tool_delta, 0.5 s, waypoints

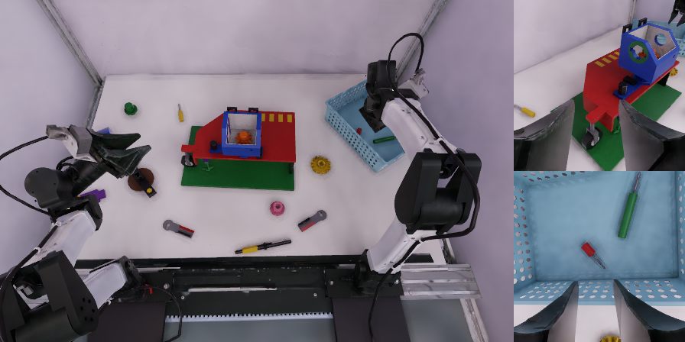R 361 688 539, 51 71 48, 50 20 -84, 33. L -275 577 380, 71 -15 68, 69 -3 -73, 41. Camera 837, 1 88 47, 100 -1 0

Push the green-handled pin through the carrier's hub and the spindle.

R503529566470504507501 L491513495492498503501
